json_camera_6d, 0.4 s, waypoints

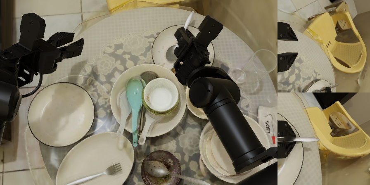R 150 -197 1024, -1 -53 85, 88 40 27, 9. L -183 -148 884, 40 -40 83, 84 51 -16, 27. Camera 954, 0 -31 -95
{"right": {"position": [0.150, -0.197, 1.024], "rotation": [0.480, -0.744, -0.464, 0.877, 0.401, 0.265], "gripper": 0.009}, "left": {"position": [-0.183, -0.148, 0.884], "rotation": [0.359, -0.764, -0.536, 0.845, 0.510, -0.161], "gripper": 0.027}}

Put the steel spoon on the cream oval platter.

{"right": {"position": [0.141, -0.203, 0.967], "rotation": [0.484, -0.744, -0.461, 0.875, 0.402, 0.270], "gripper": 0.000}, "left": {"position": [-0.182, -0.148, 0.884], "rotation": [0.358, -0.764, -0.536, 0.845, 0.510, -0.162], "gripper": 0.026}}
